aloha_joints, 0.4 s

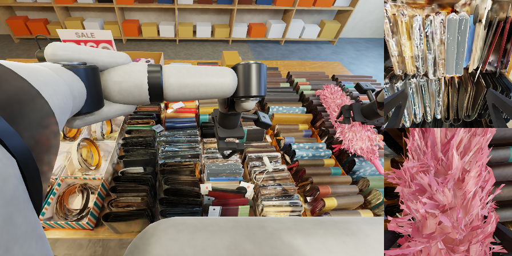R joints -26 44 4 -69 17 61 -33, 563 -529 135, 45 -3 -89, -7 -100 -1, 76. L joints -64 17 -73 -110 14 86 -49, 409 -37 193, 0 0 -100, -100 -6 0, 89. Torso joints 658. Base. Camera 64 62 625, 68 -1 -73, 0 -100 1
[-1.108, 0.291, -1.274, -1.920, 0.237, 1.496, -0.848, 0.99, -0.449, 0.768, 0.075, -1.200, 0.289, 1.060, -0.584, 0.85, 0.658, 0.000, 0.000, 0.000]

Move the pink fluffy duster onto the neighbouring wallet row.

[-1.108, 0.291, -1.274, -1.920, 0.237, 1.496, -0.848, 0.99, -0.450, 0.768, 0.075, -1.199, 0.289, 1.060, -0.585, 0.67, 0.658, 0.000, 0.000, -0.001]
